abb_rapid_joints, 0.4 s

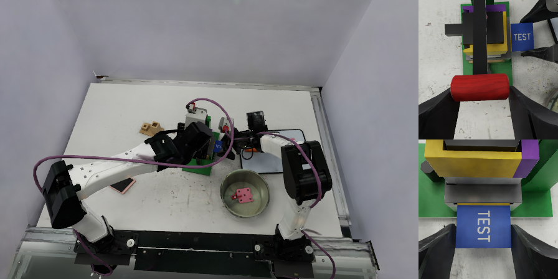R joints 14 107 60 -4 -51 -46, 370 -88 62, 18 86 -49, 98 -19 3, 55. L joints -56 93 79 -36 -33 -30, 297 8 195, 77 -15 -63, -21 -98 -3, 52. Camera -152 -48 935, 54 1 -84, 3 -100 1
T_ROB_R: MoveAbsJ [13.9,107.0,59.8,-4.2,-51.0,-45.9], vmax, fine, tool0;
T_ROB_R: g_MoveTo 55.3;
T_ROB_L: MoveAbsJ [-56.0,92.8,78.7,-35.6,-33.2,-29.8], vmax, fine, tool0;
T_ROB_L: g_MoveTo 52.2;

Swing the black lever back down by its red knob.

T_ROB_R: MoveAbsJ [14.5,107.3,60.2,-3.2,-51.2,-45.3], vmax, fine, tool0;
T_ROB_R: g_MoveTo 14.9;
T_ROB_L: MoveAbsJ [-56.3,94.1,72.9,-31.0,-33.8,-32.0], vmax, fine, tool0;
T_ROB_L: g_MoveTo 11.1;
